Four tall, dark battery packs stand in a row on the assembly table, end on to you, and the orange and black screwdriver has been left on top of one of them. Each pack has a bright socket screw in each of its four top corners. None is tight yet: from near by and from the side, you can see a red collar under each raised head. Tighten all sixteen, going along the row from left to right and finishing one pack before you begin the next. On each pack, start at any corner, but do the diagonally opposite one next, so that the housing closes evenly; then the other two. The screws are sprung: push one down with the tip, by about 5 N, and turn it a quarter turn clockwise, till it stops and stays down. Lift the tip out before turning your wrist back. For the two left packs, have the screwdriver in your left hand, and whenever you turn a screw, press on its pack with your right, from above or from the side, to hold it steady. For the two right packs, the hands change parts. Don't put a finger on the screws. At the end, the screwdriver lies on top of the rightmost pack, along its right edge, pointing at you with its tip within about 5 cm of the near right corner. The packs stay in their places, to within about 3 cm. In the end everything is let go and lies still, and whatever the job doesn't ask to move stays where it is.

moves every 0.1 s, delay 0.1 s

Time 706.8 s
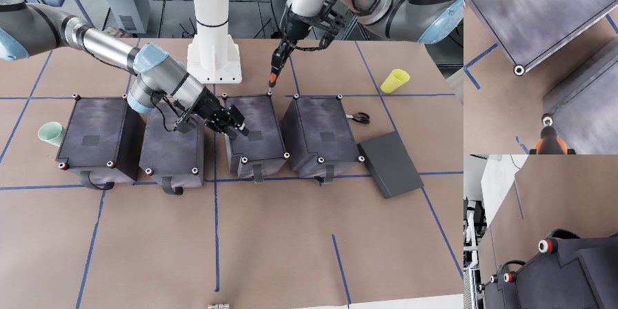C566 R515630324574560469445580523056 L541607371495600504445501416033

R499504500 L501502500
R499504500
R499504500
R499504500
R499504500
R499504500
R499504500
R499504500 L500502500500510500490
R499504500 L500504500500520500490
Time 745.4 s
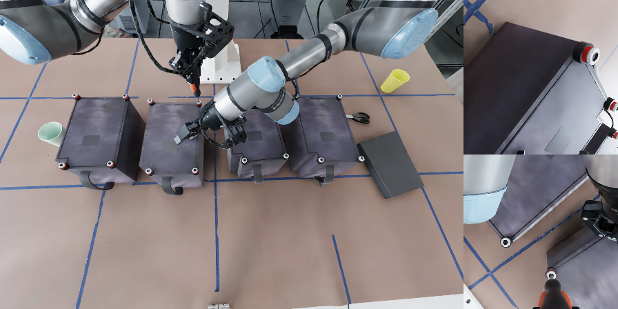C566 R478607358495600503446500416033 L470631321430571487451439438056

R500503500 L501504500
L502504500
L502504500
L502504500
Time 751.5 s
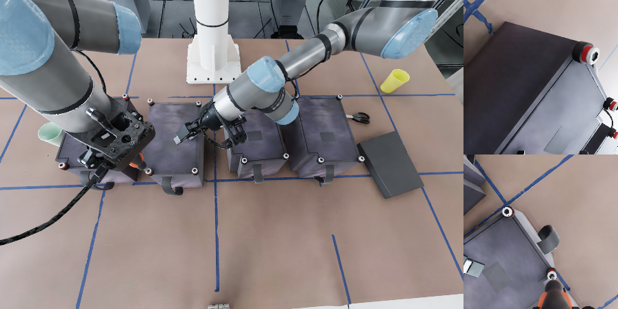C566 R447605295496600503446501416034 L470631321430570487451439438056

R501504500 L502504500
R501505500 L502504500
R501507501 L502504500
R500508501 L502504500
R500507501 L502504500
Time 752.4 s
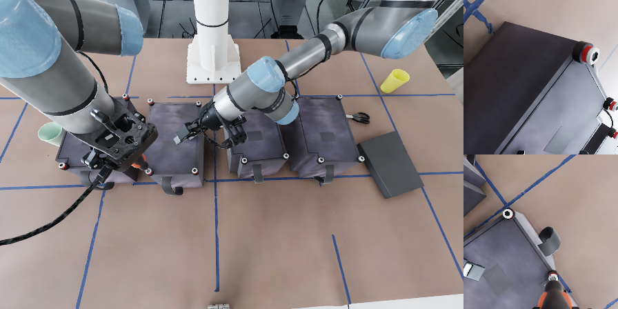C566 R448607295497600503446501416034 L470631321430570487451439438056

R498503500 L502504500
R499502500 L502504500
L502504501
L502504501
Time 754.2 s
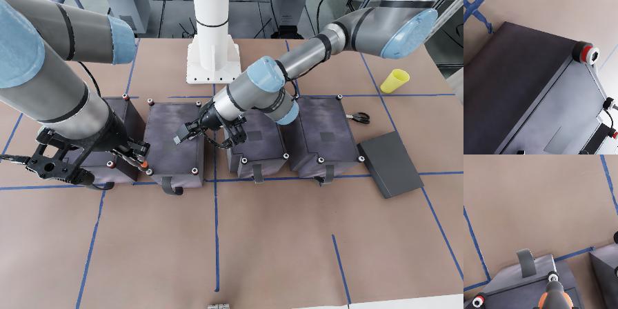C566 R448608295502600504410501543034 L470631321430570486451439438056

R499501500501559500490 L502504501
R499501500501540500490 L502504501
R499501500501522500490 L502504500
R499501500500511500490 L502504500
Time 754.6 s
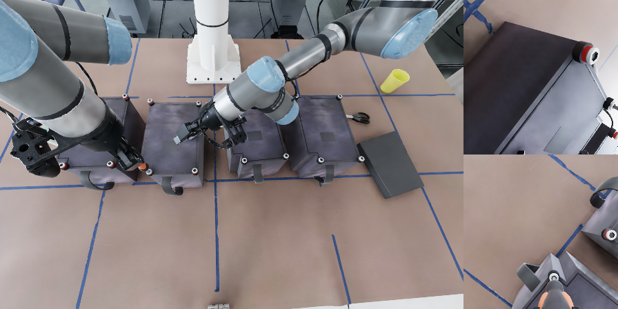C566 R449608294504600503439501579034 L470631321430570486451439438056

R499501500500505500490 L502504500
L502504501
L502504501
L502504501
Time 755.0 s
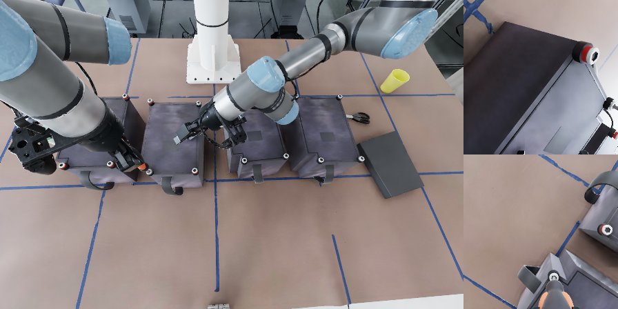C566 R449608294505600502442501581034 L470631321430570486451439438056

R499500501 L502504501
L502504501
R503491501500495500490 L502504500
R507482501500489500490 L502504500
R521479502500466500490 L502504500
R534477502500446499490 L502504501
R544481502500427499490 L502504501
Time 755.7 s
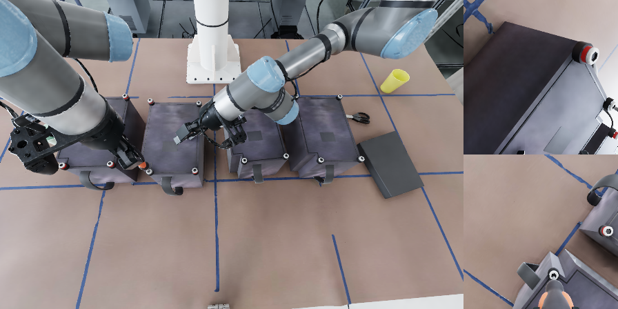C566 R451605295504600503429500571034 L470631321430570486451439438056

R549487503500416499490 L502504501
R552491504500409499490 L502504501
R553494503499405499490 L502504501
R555496503499402499490 L502504500
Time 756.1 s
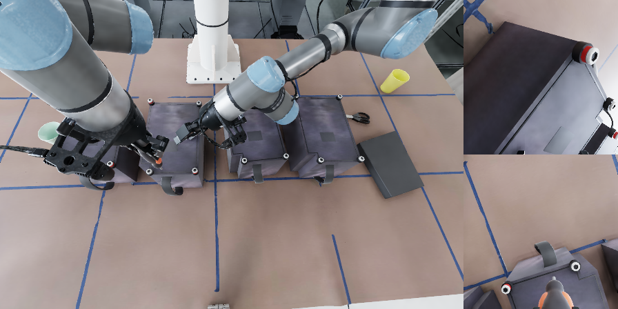C566 R462603295501600505401501511034 L470631321430570486451439438056

R557498503499399499490 L502504500
R554504503499407499490 L502504501
R551510503500416499490 L502504501
R539510503500437500490 L502504501
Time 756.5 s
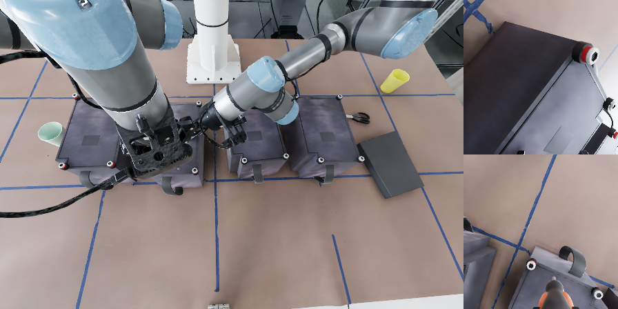C566 R473603296498600505420501441034 L470631321430570486451439438056

R527509502500458500490 L502504501
R516505501500477500490 L502504501
R509502501500489500490 L502504501
R505500500500495499490 L502504500
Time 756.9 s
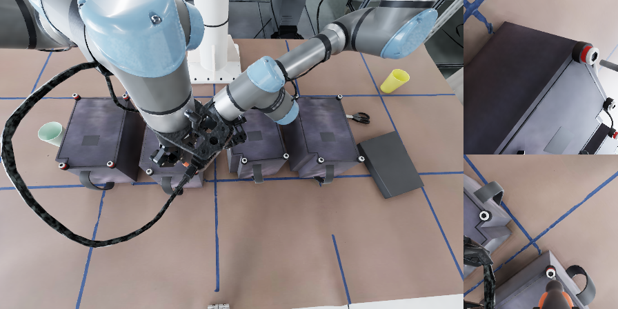C566 R479606296497600504444501417034 L470631321430570486451439438056

R504499500 L502504500
R503498500 L502504501
R502499500 L502504501
L502504501
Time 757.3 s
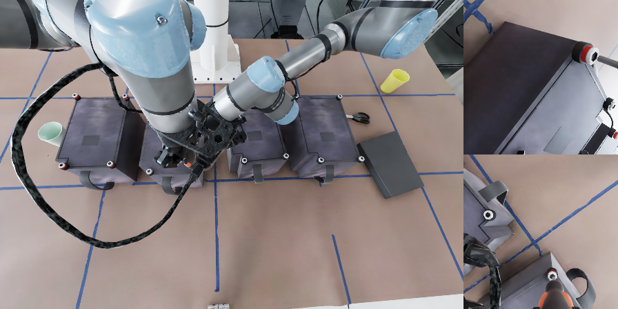C566 R480606296497600504446502416034 L470631321430570486451439438056

L502504501
L502504501
L502504501
L502504500
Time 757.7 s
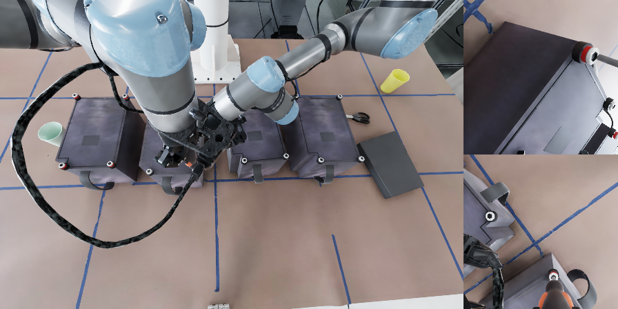C566 R480606297498600504446502416034 L470631321430570486451439438056

R499501500 L502504500
R499502500 L502504501
R499503500 L502504501
R499505500 L502504501
R499506500 L502504501
R499507501 L502504501
R499507501 L502504501
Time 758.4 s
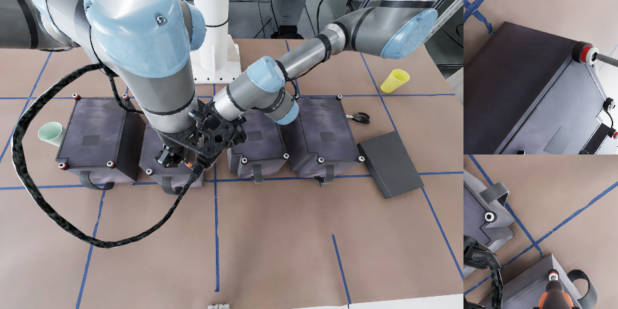C566 R480606296498600504446502416034 L470631321430570486451439438056

R499506500 L502504500
R499504500 L502504500
R499503500 L502504501
R499502500 L502504501
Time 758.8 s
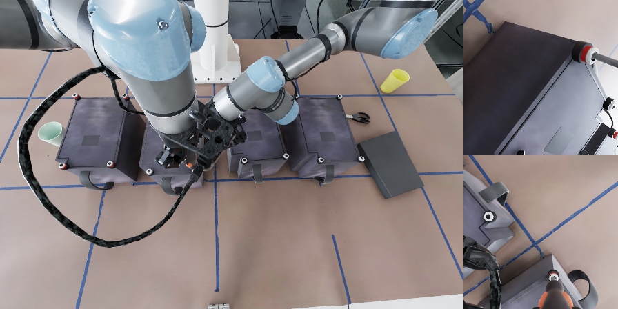C566 R480607297498600504446502416034 L470631321430570486451439438056

R499502500 L502504501
R499502500 L502504501
R499502500 L502504501
L502504501
L502504500
L502504501
L502504501
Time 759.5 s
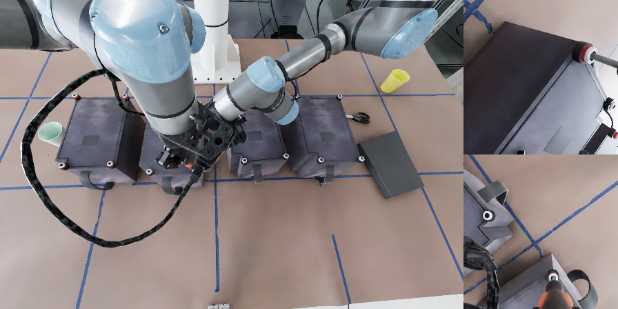C566 R480608297498600504446502416034 L470631321430570486451439438056

L502504501
R501502500500510500490 L502504501
R501505501500520500490 L502504501
R502505500500545500490 L502504500
R502504500500567500490 L502504500
R503502500500584500490 L502504501
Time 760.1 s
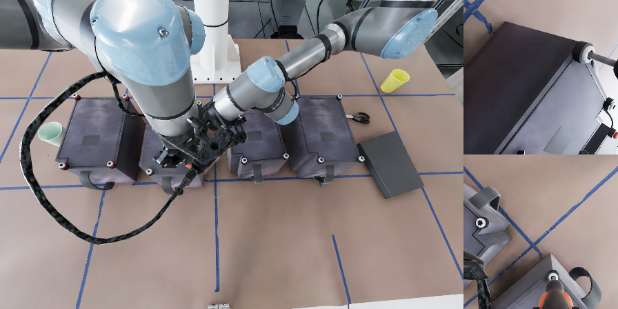C566 R480608297498600504428502431034 L470631321430570486451439438056

R502501499500596500490 L502504501
R501501499500602500490 L502504501
R501501499500608500490 L502504501
R500501498500613500490 L502504501
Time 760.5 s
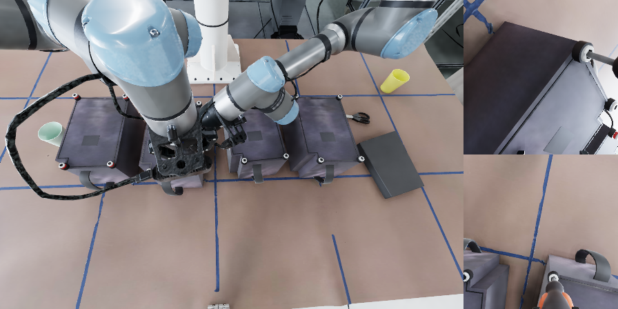C566 R481608297501600504400501492034 L470631321430570486451439438056

R500501498501619500490 L502504501
R500501498501599500490 L502504500
R499501498501580500490 L502504501
R499501499500560499490 L502504501
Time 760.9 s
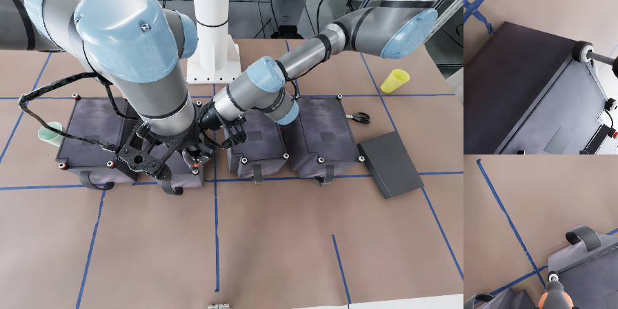C566 R481608296503600502418501557034 L470631321430570486451439438056

R499501499500541500490 L502504501
R499501500500523500490 L502504501
R499501500500511500490 L502504501
R500501501500505500490 L502504500
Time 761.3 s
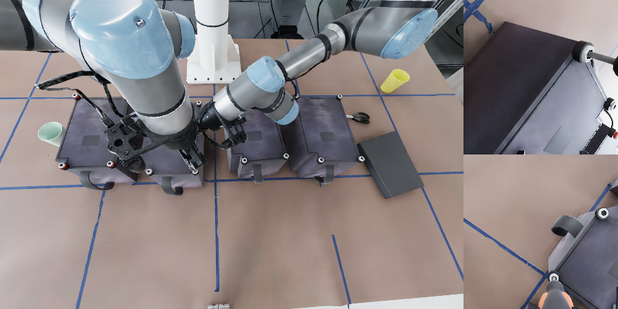C566 R481608296504600501441502581034 L470631321430570486451439438056

L502504500
L502504501
L502504501
R500500501 L502504501
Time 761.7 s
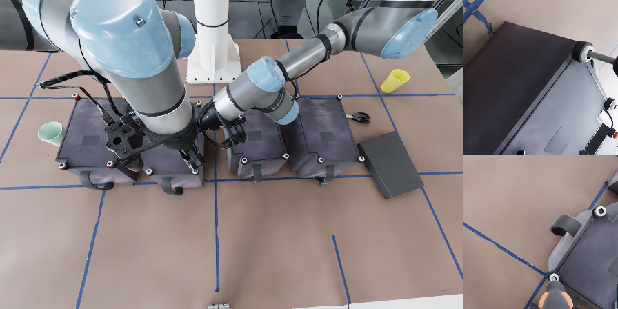C566 R481608296504600501442502582034 L470631321430570486451439438056

L502504501
R496491504500497500490 L502504501
R493482507500495500490 L502504501
R475478526500477500490 L502504501
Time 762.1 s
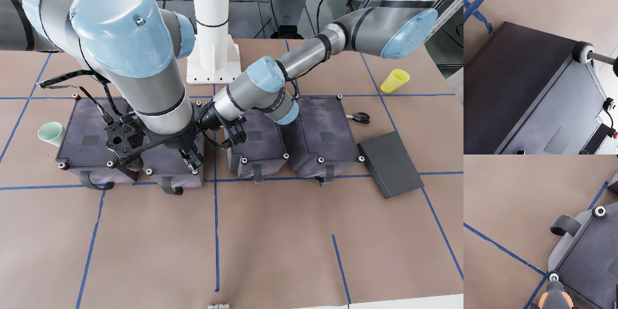C566 R481608296504600501441502581034 L470631321430570486451439438056

R456476543500460500490 L502504501
R441481559500442500490 L502504500
R431486570500429500490 L502504500
R429491578500421499490 L502504501
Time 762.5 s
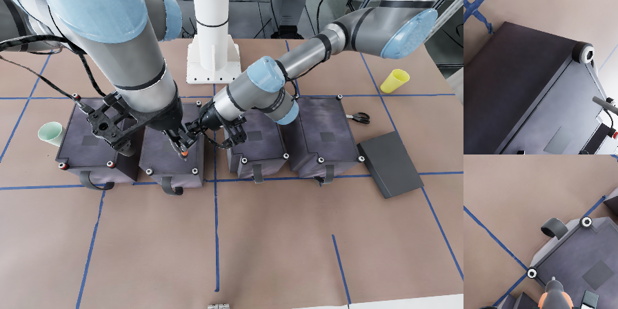C566 R470603307503600502417501556034 L470631321430570486451439438056

R430494584501416499490 L502504501
R436496591501413499490 L502504501
R440497595501412500490 L502504501
R444498598500414500490 L502504501
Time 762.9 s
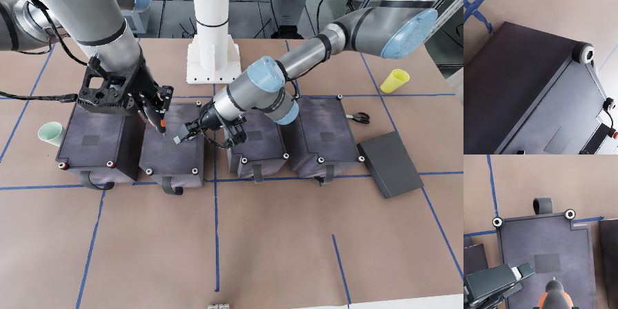C566 R454602327501600504401502488034 L470631321430570486451439438056

R448499601500416500490 L502504501
R456505589500428500490 L502504500
R464511577500441500490 L502504501
R475511553500460499490 L502504501
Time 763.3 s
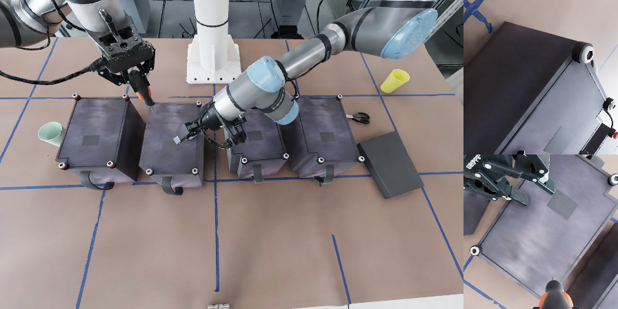C566 R442603349498600504429502430034 L470631321430570486451439438056

R485509533500475499490 L502504501
R492505518500487499490 L502504501
R497502509500493500490 L502504501
R499501504500497500490 L502504500
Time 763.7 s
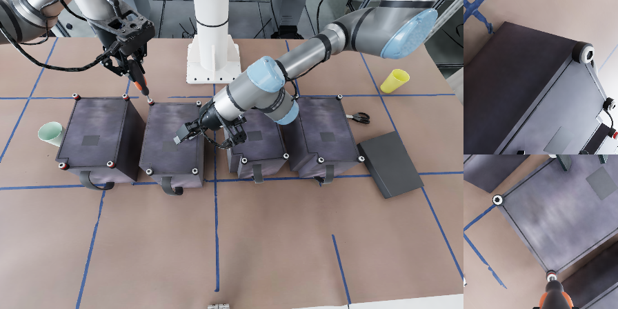C566 R438605357498600504445502417034 L470631321430570486451439438056

L502504501
L502504501
L502504501
L502504501
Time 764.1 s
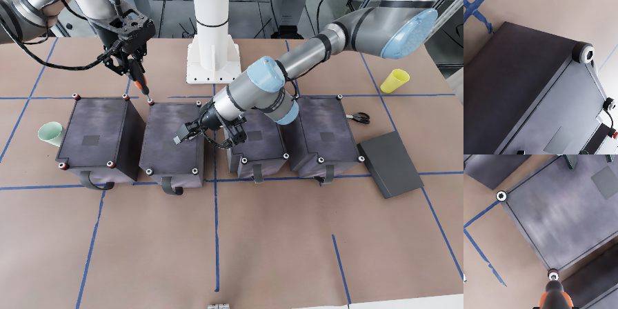C566 R438605358497600504446502416034 L470631321430570486451439438056

L502504501
R500500499 L502504501
R500501499 L502504500
R500503499 L502504500
R500504499 L502504501
R500506499 L502504501
R500507500 L502504501
R500506500 L502504501
R500504500 L502504501
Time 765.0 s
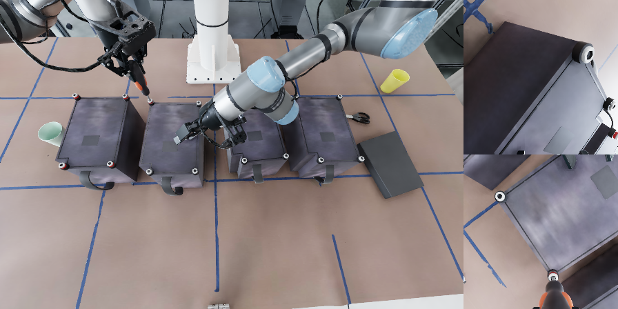C566 R438607358498600504446502416033 L470631321430570486451439438056

R500503500 L502504500
L502504501
L502504501
L502504501
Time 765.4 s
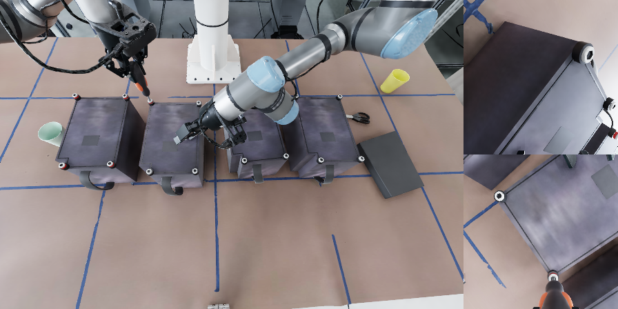C566 R438607357498600504446502416033 L470631321430570486451439438056

L502504501
L502504501
L502504501
R500502500500510500490 L502504500
R500504500500520500490 L502504500
R500504500500545500490 L502504501
R501503500500567500490 L502504501
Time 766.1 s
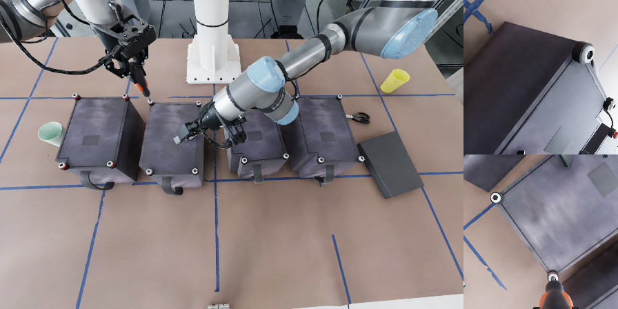C566 R438608358498600504437502422033 L470631321430570486451439438056

R501502500500584500490 L502504501
R501501499500595500490 L502504501
R501501499500602500490 L502504501
R501501499500607500490 L502504501
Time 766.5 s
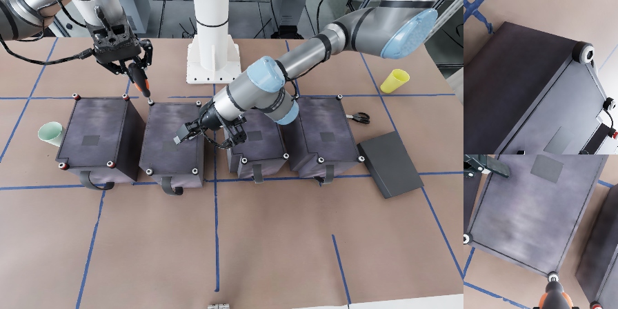C566 R438608358501600504403502475033 L470631321430570486451439438056

R501501499500613500490 L502504501
R500500499500619499490 L502504500
R500500499500599500490 L502504500
R500500499500579499490 L502504501
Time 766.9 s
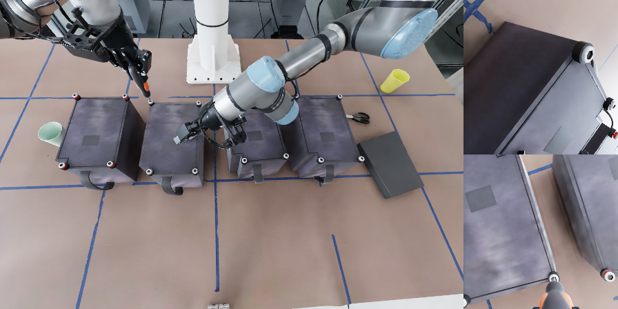C566 R439608357503600502410502543034 L470631321430570486451439438056

R500500500500559499490 L502504501
R500500500500540499490 L502504501
R500500500500522500490 L502504501
R500500500500511500490 L502504501
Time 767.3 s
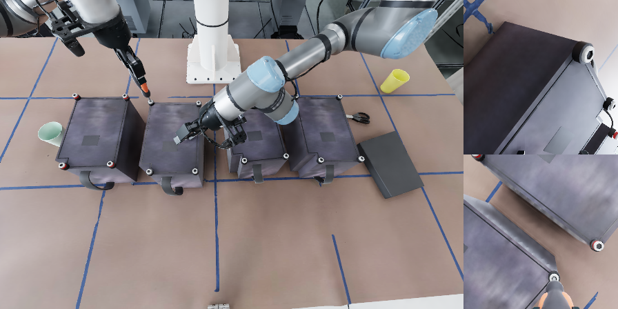C566 R439608357505600500439502579034 L470631321430570486451439438056

R500500500500505500490 L502504501
L502504501
L502504500
L502504501
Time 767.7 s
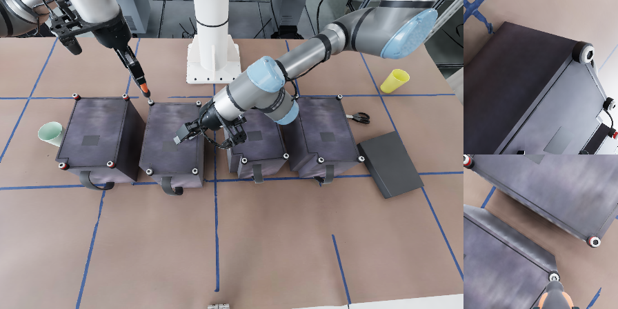C566 R439608357505600500442502582034 L470631321430570486451439438056

L502503501
R500499500 L502503501
R499490501500497500490 L501489500
R498480501500493500490 L499475500
R493476502500474500490 L478460499496499500500
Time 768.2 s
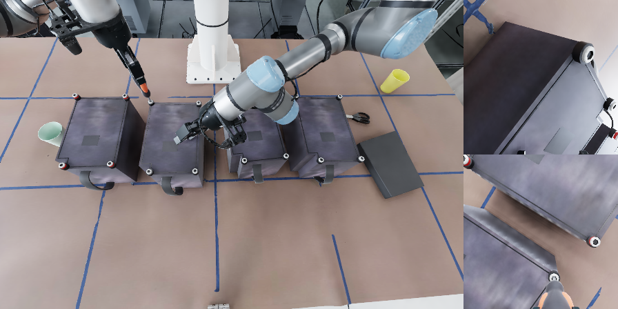C566 R439608357504600500441502581034 L470630321431571487450440437055

R488474503500456500490 L456446496492499501500
R484480504500440500490 L432447493488498501500
R481485505500429500490 L413451493485498502500
R478490506500423500490 L401463494483498502500
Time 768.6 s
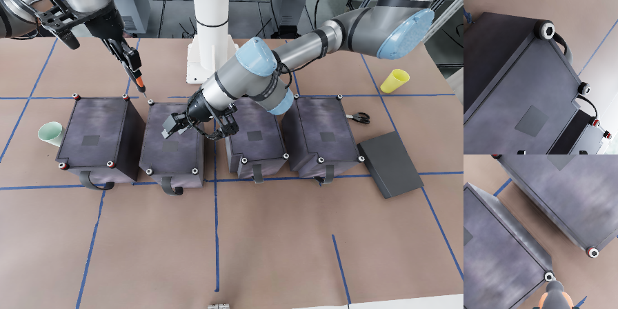C566 R435602358503600502416502554034 L458619320431570481452436441055

R476493506500421500490 L395474493482497503500
R472496507500419500490 L392490493481496503500
R469498507500419500490 L391502493481495503500
R464500508500418500490 L399520494483495503500
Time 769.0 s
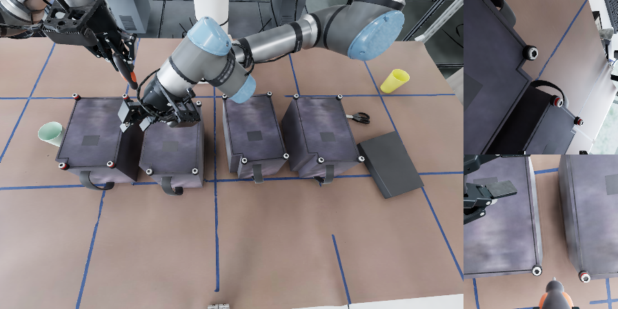C566 R429601359501600504400502490034 L433615318430564469454426450055

R460501508501417500490 L408534495484495502500
R462508508501427500490 L434542497489497502500
R464513507500436500490 L457546498492498501500
R474513505500455500490 L476535499495499501500
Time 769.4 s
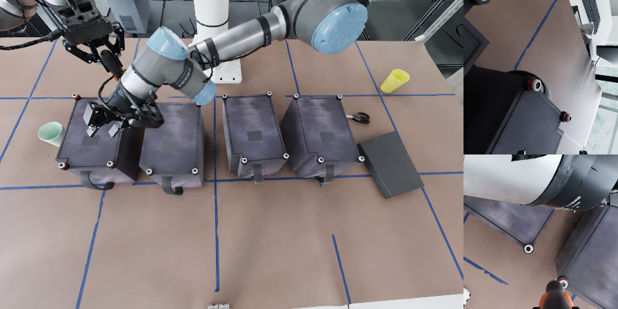C566 R420603361498600504426502432034 L413623317430559459457420457055

R483510503500471500490 L488525500
R491507502500484500490 L494513500
R496503501500492500490 L497506500
R499501500500496500490 L499502499
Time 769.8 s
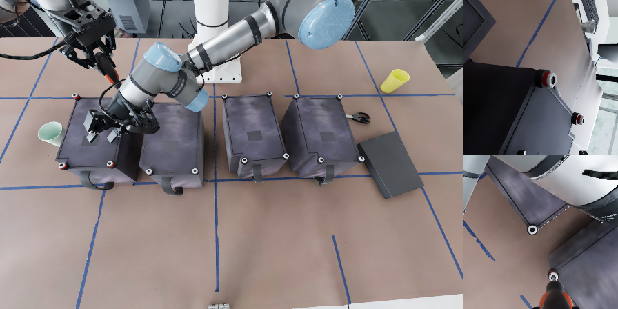C566 R416605362497600504444502417034 L410629317430558458458419459055

L499500499
hold
hold
hold
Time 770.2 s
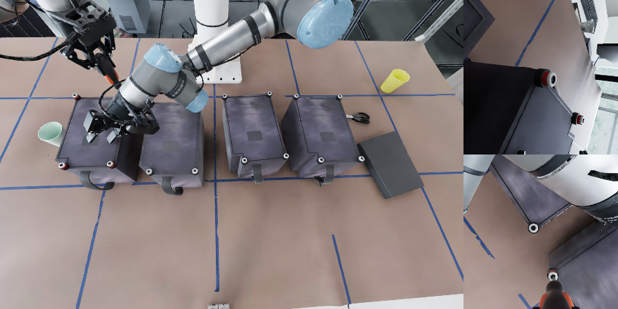C566 R416605362497600504446502416034 L410629317430557458458419459055

hold
R501501500 L501501500
R501502501
R501504501 L501502500
R501505501 L501502500
R500506500 L501502500
R500507500 L501502500
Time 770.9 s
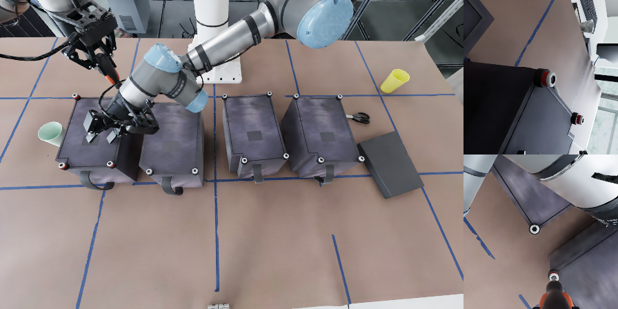C566 R417606362497600504446502416034 L410629317430557458458419459055

R499506500 L501502500
R499504500 L501502500
R499503500 L501502500
R499502500 L501502500
